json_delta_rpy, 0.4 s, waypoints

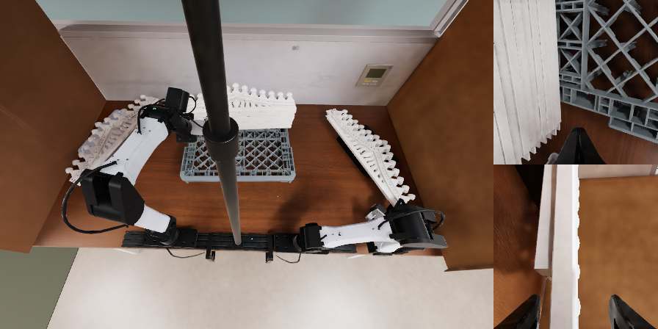R 164 -638 69, 93 -36 -5, 3 -6 100, 46. L 363 183 226, 51 -8 -86, -86 -8 -50, 0. Camera -145 -47 863, 50 2 -86, 5 -100 0

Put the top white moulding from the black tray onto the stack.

{"right": {"position": {"x": 7.6, "y": -1.5, "z": -1.4}, "rotation": {"roll": 1.5, "pitch": 0.0, "yaw": -0.5}}, "left": {"position": {"x": 0.2, "y": 0.3, "z": -0.1}, "rotation": {"roll": 0.0, "pitch": 0.0, "yaw": 0.1}}}
